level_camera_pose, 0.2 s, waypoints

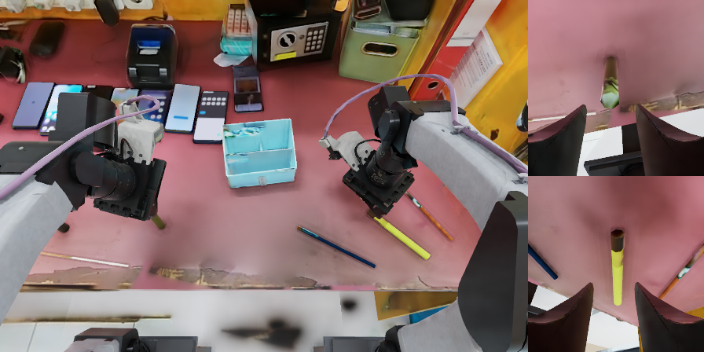R 238 598 244, 0 100 1, 69 0 72, 39. L -221 540 220, 10 93 35, 96 0 -26, 47. Camera 667, 0 89 46, 100 0 0
R559650311500600501569500572039 L445635305510593535596500474047

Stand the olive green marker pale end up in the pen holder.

L445640306510593534596500474047
